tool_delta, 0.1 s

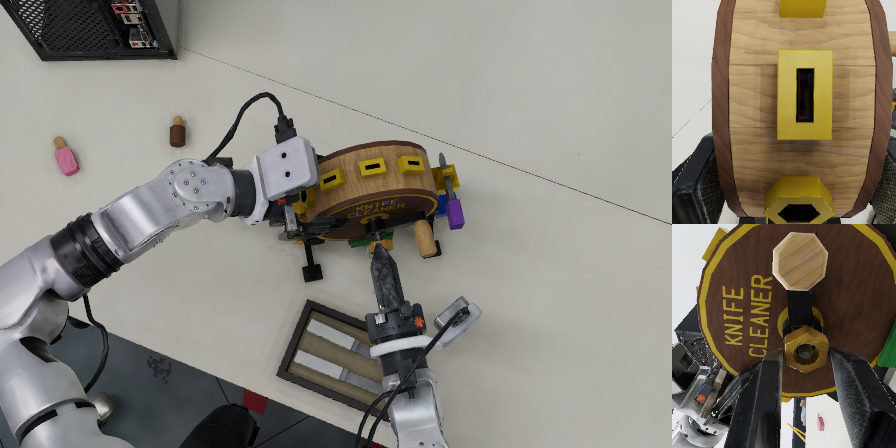R 50 812 221, -19 -1 98, 11 99 4, 24. L -2 787 287, 84 51 18, 20 1 -98, 62. Camera 942, 0 95 30, 100 0 0

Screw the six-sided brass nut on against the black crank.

R502498499500499514476 L500500500500500500460
